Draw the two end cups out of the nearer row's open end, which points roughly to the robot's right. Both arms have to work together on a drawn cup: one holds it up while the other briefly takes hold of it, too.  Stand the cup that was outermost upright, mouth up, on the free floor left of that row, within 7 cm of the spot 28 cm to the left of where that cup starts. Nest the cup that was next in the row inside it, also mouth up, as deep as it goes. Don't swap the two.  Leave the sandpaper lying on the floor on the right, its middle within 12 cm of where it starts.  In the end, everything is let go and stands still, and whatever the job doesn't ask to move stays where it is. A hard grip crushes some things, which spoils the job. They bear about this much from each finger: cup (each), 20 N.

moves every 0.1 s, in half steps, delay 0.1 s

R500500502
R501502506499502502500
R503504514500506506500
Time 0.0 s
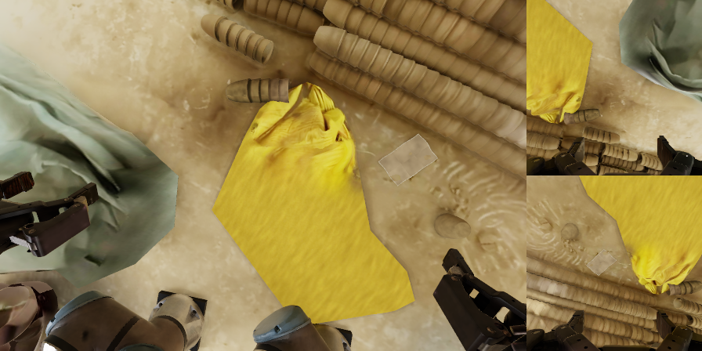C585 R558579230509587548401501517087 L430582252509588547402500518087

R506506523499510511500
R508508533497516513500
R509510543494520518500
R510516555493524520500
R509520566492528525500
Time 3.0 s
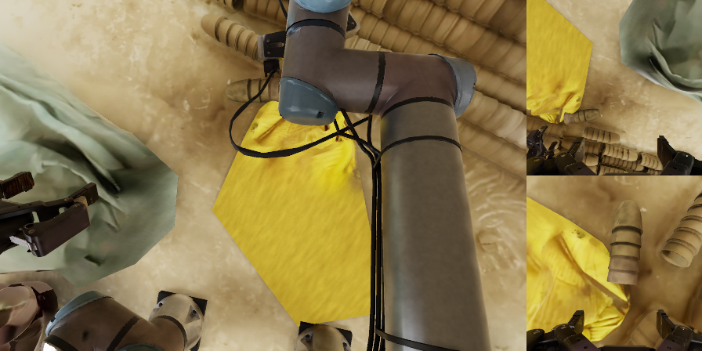C585 R509656312499600502496498600087 L430582252509588547402500518087

R454552516495514497500
R469534510498510499500
R483520506
R491512504
R497506503
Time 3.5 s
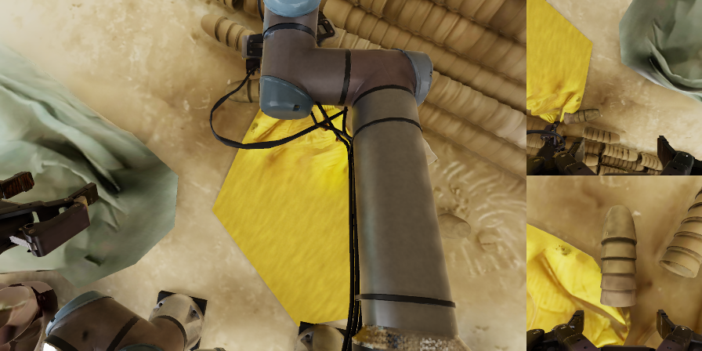C585 R503662313499600500503500600087 L430582252509588547402500518087

R499504502
hold
hold
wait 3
R500510498500498500492 L500500500500500500492
R500522498500498500492 L500500500500500500492
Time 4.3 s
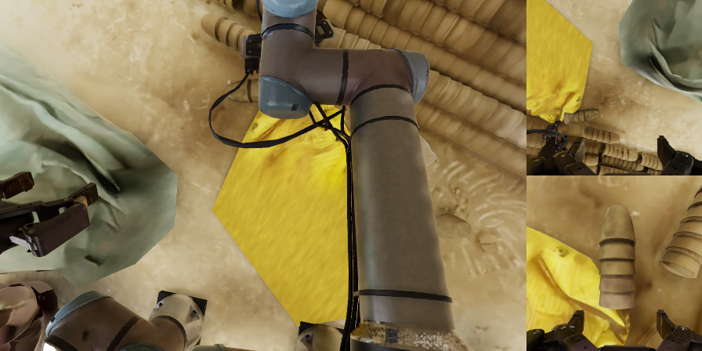C585 R503663314500600500503500600087 L430582252509588547402500518087

R499534496500498500492 L500500500500500500492
R499544494
R497536497
R497538497
R497536497
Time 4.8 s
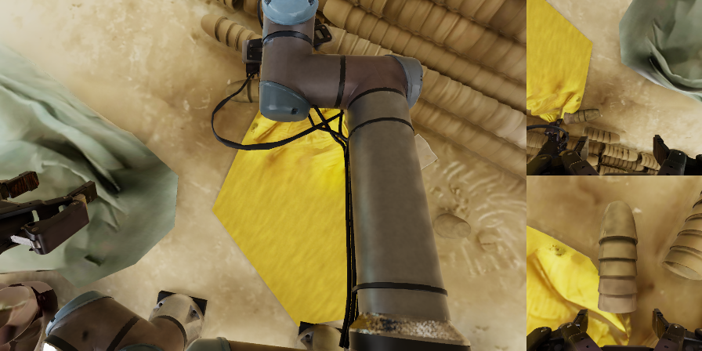C585 R503667314500600500502500600079 L430582252509588547402500518079

R499534496
R499534496500500500492 L500500500500500500492
R499532496500500500492 L500500500500500500492
R499530496500500500492 L500500500500500500492
R499526496
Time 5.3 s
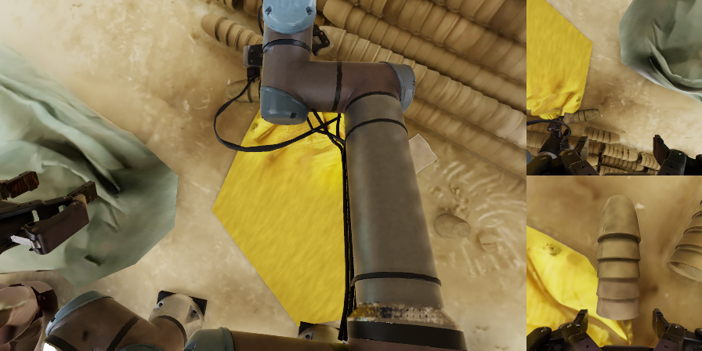C585 R503672314500600501502499600075 L430582252509588547402500518073

R500524498
R500524498
R500522498
R500522498
R499520496
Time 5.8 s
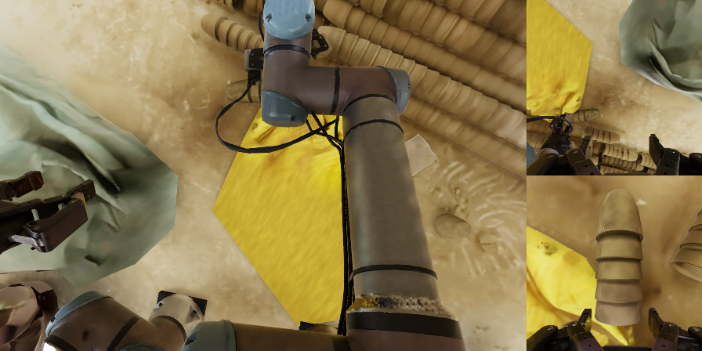C585 R503675314500600501502499600071 L430582252509588547402500518071

R499518496
R499516496498500499506 L500500500500500500506
R499516496498500499506 L500500500500500500506
R500514498498500500506 L500500500500500500506
R500512498498500500506 L500500500500500500506
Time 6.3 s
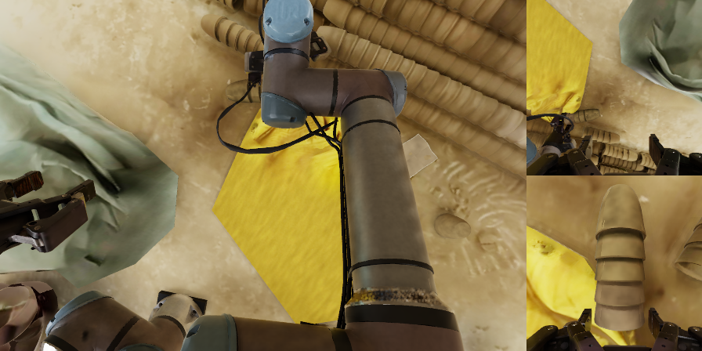C585 R503678313500600500502500600074 L430582252509588547402500518076

R500510500
R500510500
R500508500
R500508500
R500508500500500500495 L500500500500500500495
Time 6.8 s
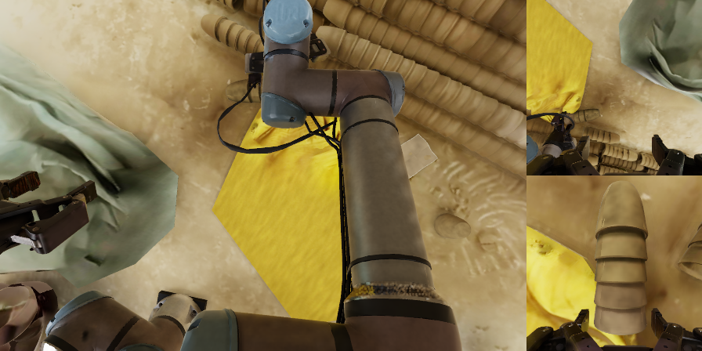C585 R503679313500600500502500600077 L430582252509588547402500518077

R500510500500500500495 L500500500500500500495
R501510498500502500495 L500500500500500500495
R501510498
R501510496
R501510498
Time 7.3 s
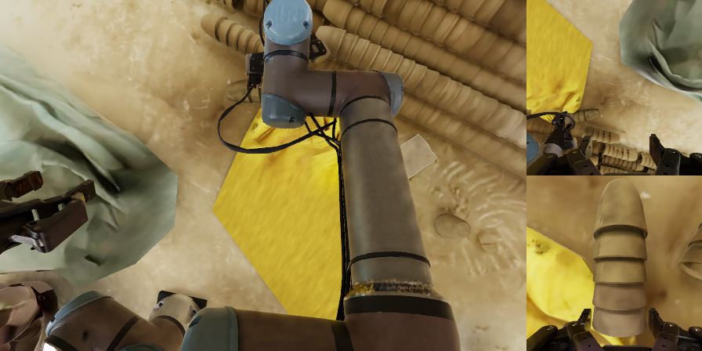C585 R503680314500600500503500600072 L430582252509588547402500518072

R501508498
R501508498
R501506498
R501504498
R501504498
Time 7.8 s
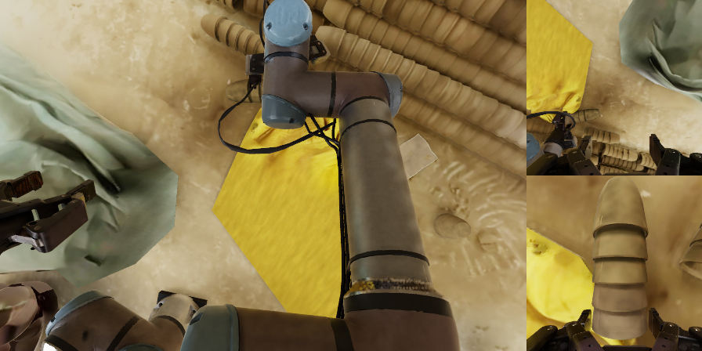C585 R503681313500600500503500600072 L430582252509588547402500518072

R501502498
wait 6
R498502500
R498504499
R498508499
R498510499
R498508500
R498506500
R498504500500498500493
R498502500500498500493
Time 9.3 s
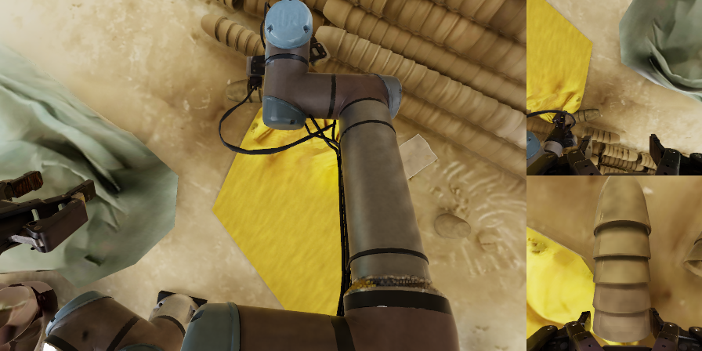C585 R503682313500600500503500600072 L430582252509588547402500518072

R498502500500498500493
hold
hold
hold
hold
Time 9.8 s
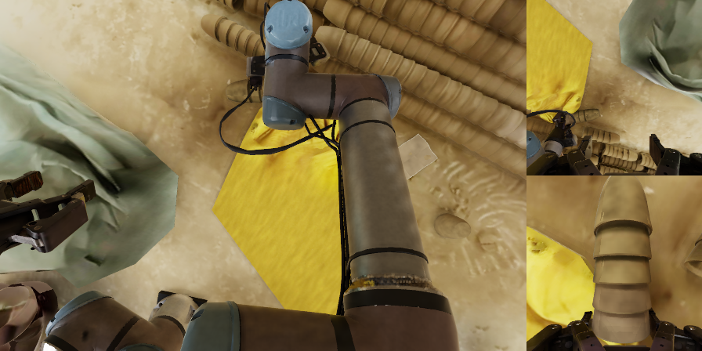C585 R503683313500600500502500600065 L430582252509588547402500518072

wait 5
R500496500500500494500
R502492500500500485500
R508492500499500482500
R516490500499502480500
R527488499500502475500
R533488500499502471500
R539484500501500463500
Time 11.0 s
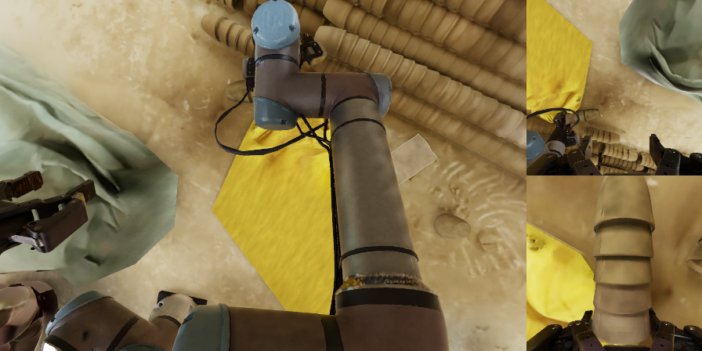C585 R505682313510599499502500600065 L430582252509588547402500518072

R544480501499500455500
R546472501499500447500 L506506507498506500500
R546468501499500440500 L514514515496510499500
R539462500499500447500 L520520522494514500500
R533456500500500452500 L523524527491518498500
